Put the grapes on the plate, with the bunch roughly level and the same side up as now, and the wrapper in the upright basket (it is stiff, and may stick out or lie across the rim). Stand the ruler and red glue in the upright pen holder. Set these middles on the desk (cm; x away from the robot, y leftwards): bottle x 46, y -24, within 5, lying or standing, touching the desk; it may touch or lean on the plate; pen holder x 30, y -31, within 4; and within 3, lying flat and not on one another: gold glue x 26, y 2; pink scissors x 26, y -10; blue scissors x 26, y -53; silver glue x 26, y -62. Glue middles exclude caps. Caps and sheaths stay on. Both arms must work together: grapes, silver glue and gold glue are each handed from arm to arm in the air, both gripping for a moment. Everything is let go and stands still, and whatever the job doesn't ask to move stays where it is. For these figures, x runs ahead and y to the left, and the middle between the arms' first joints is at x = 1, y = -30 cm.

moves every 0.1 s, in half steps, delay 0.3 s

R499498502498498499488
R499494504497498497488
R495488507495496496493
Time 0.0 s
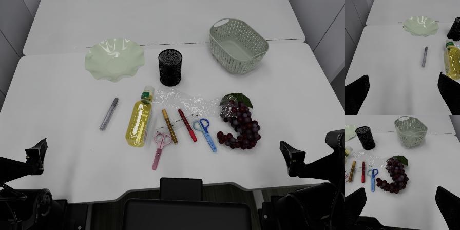C557 R574610309486552584599501516100 L422611308498553585600501502100

R494480510492494493500
R490472515491490490500
R488468519490488488500
R487468523490486488500
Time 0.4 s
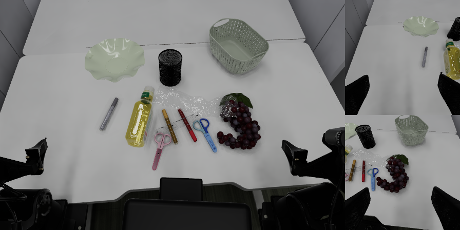C557 R574610310486554583599501517088 L422611308498553585600501502100

R484468524490486488500
R483470528488486487500
R484472530489486485500
R483476532490486488500
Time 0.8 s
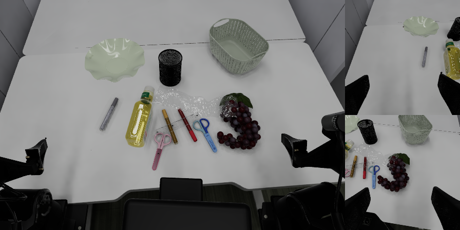C557 R572606312484560578597497523088 L422611308498553585600501502100

R482478531490486488500
R481480533490486488500
R481480538490486486500
R482482540490486486500
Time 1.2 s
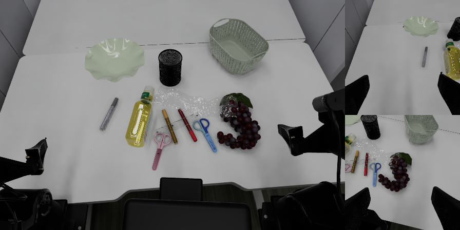C557 R569602317483567572595492530088 L422611308498553585600501502100

R479484543490484488500
R477486543490484488500
R475488542491486490500
R475490544491486490500
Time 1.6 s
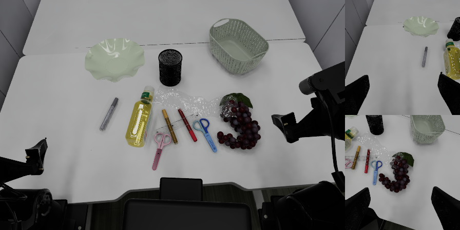C557 R566600322483573566592488538088 L422611308498553585600501502100

R474492546492486488500
R471496549490484488500
R469498548490484488500
R471502549492484488500
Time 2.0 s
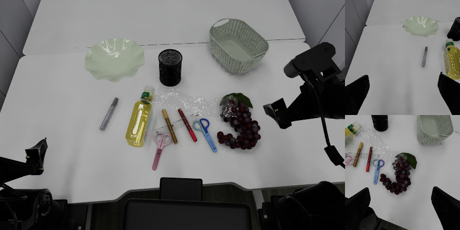C557 R563598329482578559588486545088 L422611308498553585600501502100

R471504547492484488500
R471508549492484488500
R468510550492484488500
R466514549492484488500
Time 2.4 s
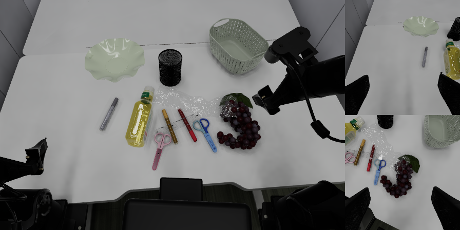C557 R558599336482583552584485553088 L422611308498553585600501502100

R464518550492484488500
R464520550492484488500
R463522552492482488500
R466526549491482490500
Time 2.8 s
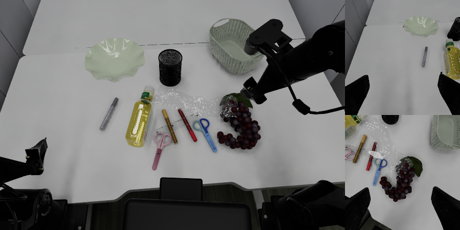C557 R553602344484588544578485560088 L422611308498553585600501502100

R467528547493484491500
R463532546491484490500
R459534546491482490500
R459538546491482490500
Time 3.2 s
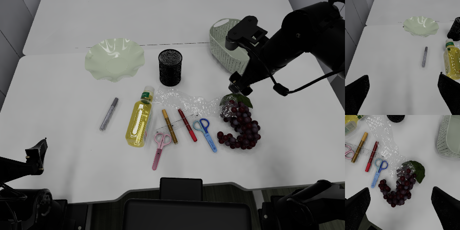C557 R547607351486592536572485568088 L422611308498553585600501502100

R460542543490482492500
R462544539490484492500
R462546537492484493500
R460550536492482493500
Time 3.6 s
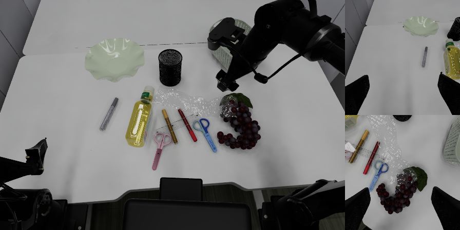C557 R541614358488595529565486575088 L422611308498553585600501502100

R459554536490482492500
R459556536490482492500
R457560533490482492500
R462560526491484495500
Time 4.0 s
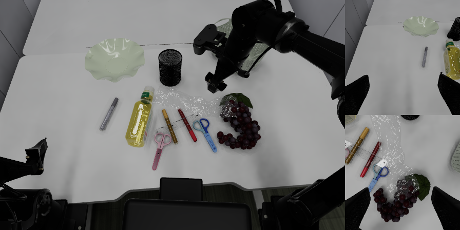C557 R536623363491597521558488581088 L422611308498553585600501502100

R466554521491484495500
R471544519493486495500
R480524514498492499500
R483520511498492499500
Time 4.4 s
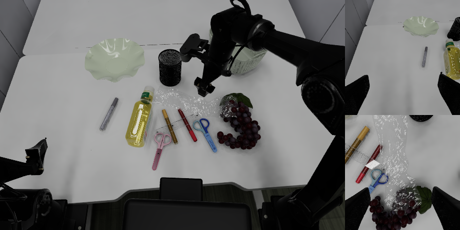C557 R530633368494599514550491586088 L422611308498553585600501502100

R486518510498494499500
R483520511498492499500
R484518509498494499500
R485516507498494499500
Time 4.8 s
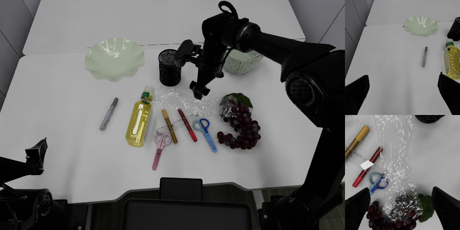C557 R528639370495599510547493588088 L422611308498553585600501502100

R489510506
R490510505
R489512506500494500500
R489512506500494500500
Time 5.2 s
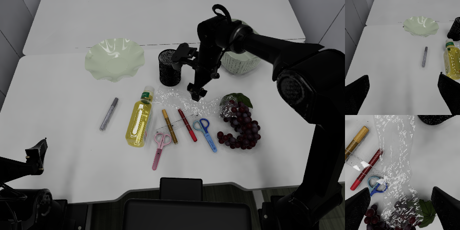C557 R527642371496600508545494589088 L422611308498553585600501502100

R489508506
R492502505
R492498505
R492498505
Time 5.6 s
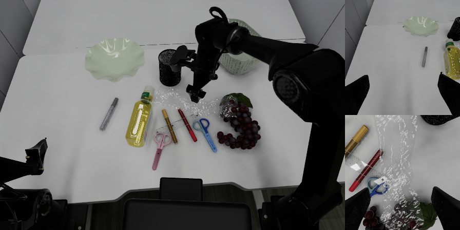C557 R526644371497600507543495590088 L422611308498553585600501502100

R492498505
R494498504
R497500503
hold
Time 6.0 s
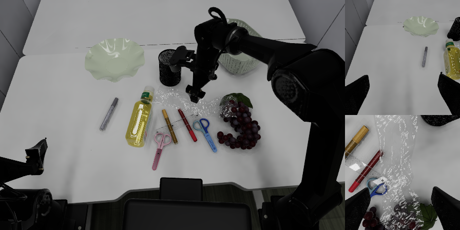C557 R526644371497600507543495590088 L422611308498553585600501502100

hold
hold
hold
R501508498498500499494
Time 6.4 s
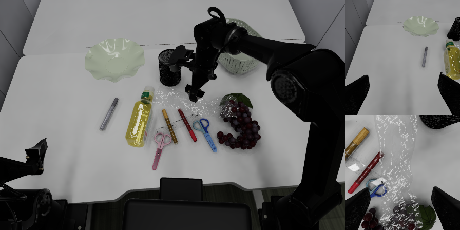C557 R525644371496600508542495591088 L422611308498553585600501502100

R499516497498502499494
R498534495496502499500
R498550493494504498500
R499566487493504495500
R500576483491506495500
R502580484491506495500
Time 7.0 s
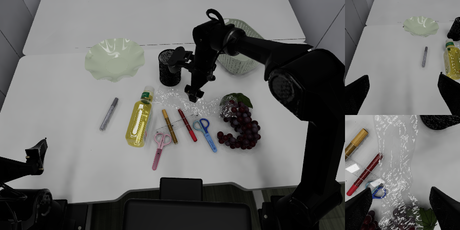C557 R524647372496600508542495591083 L422611308498553585600501502100

R503580486491506495500
R504570491495504496500
R504562491496504499500
R503542493
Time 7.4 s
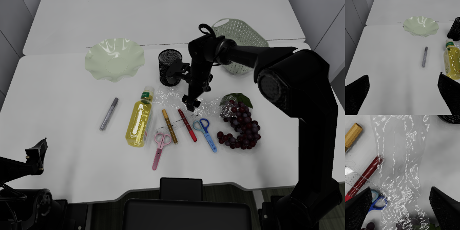C557 R524658370498600504543497590083 L422611308498553585600501502100

R505526493
R506520490
R507516488495502496500
R506510490
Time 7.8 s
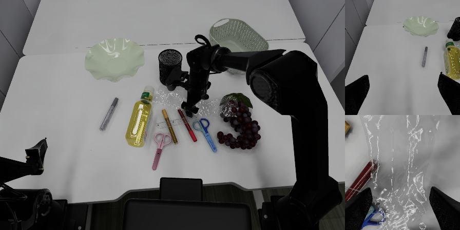C557 R523666370498600503544498590083 L422611308498553585600501502100

R505506491
R505504493498502499460
R507504494498502499460
R507502494499502497460
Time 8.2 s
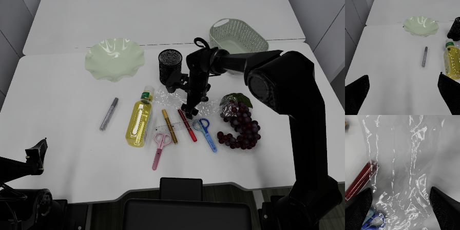C557 R523668370499600502544498590083 L422611308498553585600501502100

R503500497498502499460
R503500499500500500460
hold
hold
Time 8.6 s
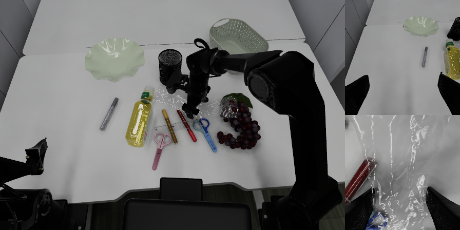C557 R524669369499600502545499589072 L422611308498553585600501502100

R501492498
R501484496
R500464494501500503490
R499444491504500506490
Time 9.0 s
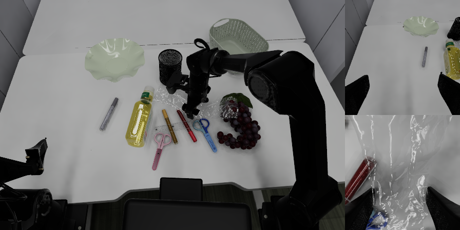C557 R524669369499600502545499589072 L422611308498553585600501502100

R499426487506500511460
R499416485507500515460
R498412484508498518460
R498414484508498518460
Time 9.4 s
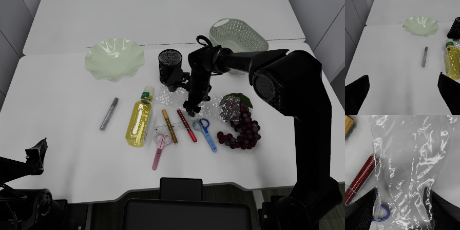C557 R524663368497600503545498589064 L422611308498553585600501502100

R501418485506498517490
R502424488507500515490
R504440491506500513490
R503456493503500508490
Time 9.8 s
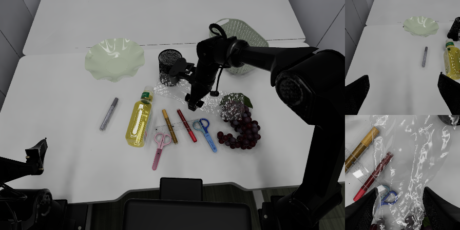C557 R523650365488599508545498589063 L422611308498553585600501502100

R503474497
R503486499
R504490501
R501490503
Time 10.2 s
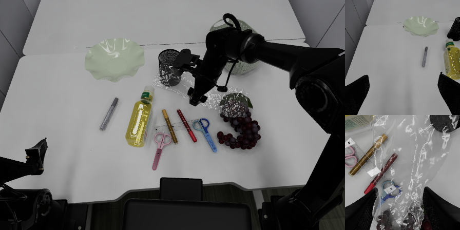C557 R523641363482598511545499589063 L422611308498553585600501502100

R501490503
R501490503
R501492503
R500494504
R499496504
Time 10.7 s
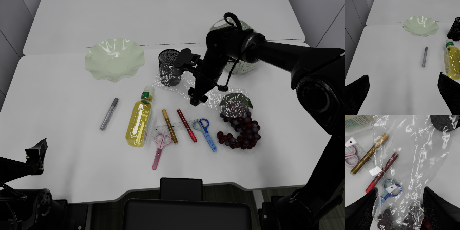C557 R523641363482598510545499589063 L422611308498553585600501502100

R499498504
R499498504
hold
hold
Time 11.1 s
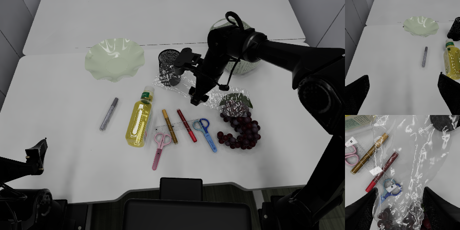C557 R524640363482598510545499589063 L422611308498553585600501502100

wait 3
R498498510501502503490 L501498503498500499484
R498496521503504503490 L502496507496500499484
R497492546506508507490 L503494514493502495491
R497492565510512508490 L505488521491504495500
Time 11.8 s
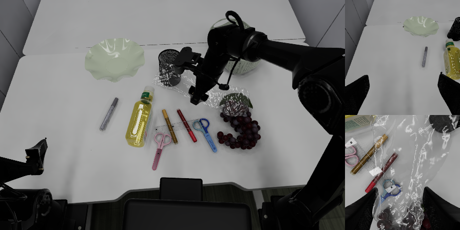C557 R524640363482598511545499589063 L422611308498553585600501502097

R497492580511516511490 L506482528491504495500
R499492587511518511490 L506476534491502495500
R498496568509514510490 L505478527496502494500
R501494569509516510490 L508480531496502494500
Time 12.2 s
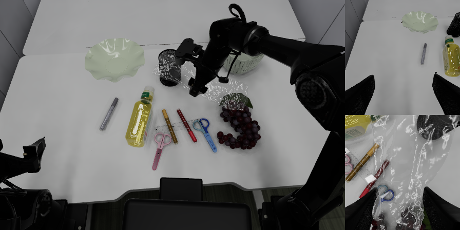C557 R523638371479597515549497587063 L423612309500558581600500500084

R503494576511516511490 L509480533493502495500
R503494565510514508490 L508482529495502496500
R508494569510516508490 L509482531495502496500
R509492576511518511490 L512484535495502496500
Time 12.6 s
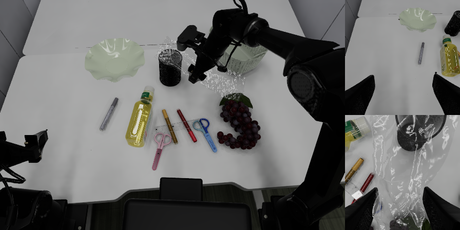C557 R523636382475594522555496583063 L424610313503563577600497499084

R508494563510516508490 L510484530
R513494567512516509490 L515486534495502496500
R515490574511518511490 L518488537493504495500
R513494561510514508490 L516488532495504496500
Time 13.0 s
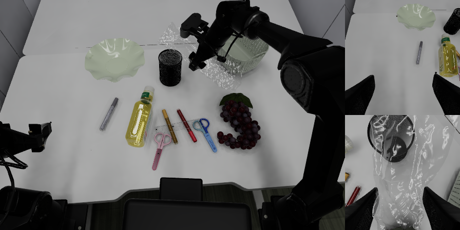C557 R525635393473592529562494578063 L425609317504567574600496498084

R518492565511516511490 L519488535495504496500
R522490571513516511490 L524490539494504498500
R516492560510514508490 L519490533
R523492564512516509490 L521492536497502497500
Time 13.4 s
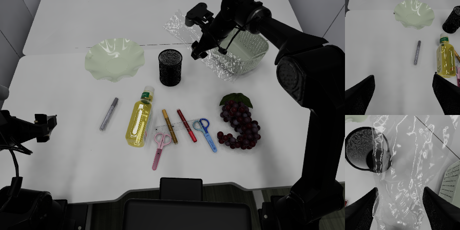C557 R527633403472589536568492573063 L427609322506571570600494497084

R527490570514518509490 L523494541494500498500
R522494555510514508490 L519494535
R528492560512516509490 L527496536495502496500
R534490567513516511490 L530500539494504498500
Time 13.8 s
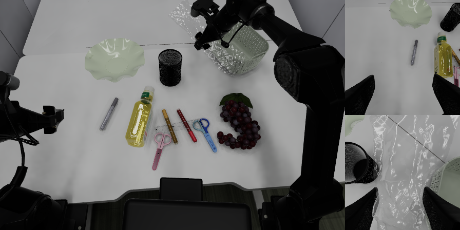C557 R531631413471586543573491568063 L430610326508575566600494495084

R525492552512514509490 L526498533
R532490557512516509490 L528500534496504499500
R538488564514516509490 L533504538494504500500
R528492549512514509490 L526500532
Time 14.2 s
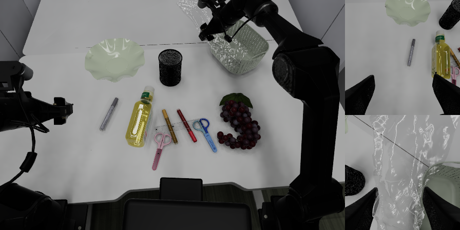C557 R536630422470582550578491562063 L434611331509578561600493494084

R537492548512514509490 L530502533496502499500
R539490554512516509490 L533506536496502500500
R549486564515518510490 L544514541494504500500
R558484567517520511490 L550518543494504500500
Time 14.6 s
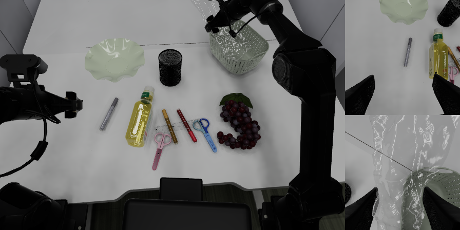C557 R541629431471578556583491556063 L438613335510581557599493492084

R564486563517520511490 L553522542493506502500
R564486561519520512490 L553524540493506502500
R555498551515516510490 L556528539491506501500
R544508542514514509490 L559532537491504501500
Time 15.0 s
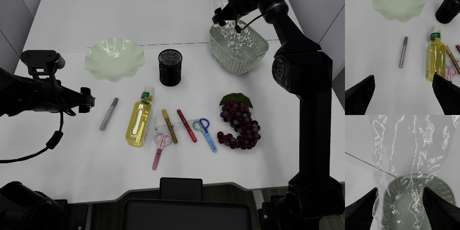C557 R549627440473572564587490548063 L444617340510585552599494491084

R525530529510508506490 L560532534493504502500
R509544521507504505490 L561536530493506502500
R502558511 L563540526493506502500
R500564506 L564542524492506503500
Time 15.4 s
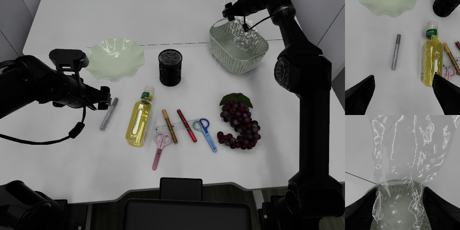C557 R559627447476566571592491539063 L452624344510589545599495488084

R503568503 L563546520492506503500
R506562502 L564548518494506504500
R505542504 L546530513
R505536504 L541528511497504501500
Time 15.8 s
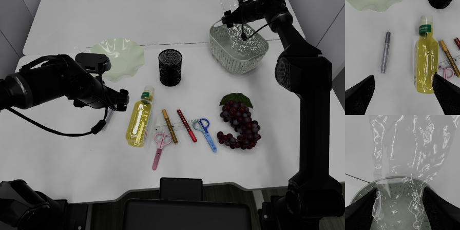C557 R559636448475565572592493539063 L461632347508592538599497485084

R505534504 L540528509
R505536504 L541530509497504501500
R506532502 L533520508
R504528501 L528516506500504500500
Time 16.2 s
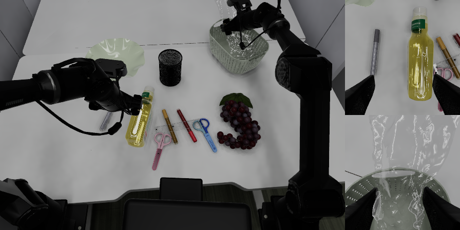C557 R559643448474564572592493539063 L468639348507594534599499483084

R504524501501504498490 L526514506
R504522501 L526514506500502500500
R504522501 L523512507
R502524501 L521510506500502500500
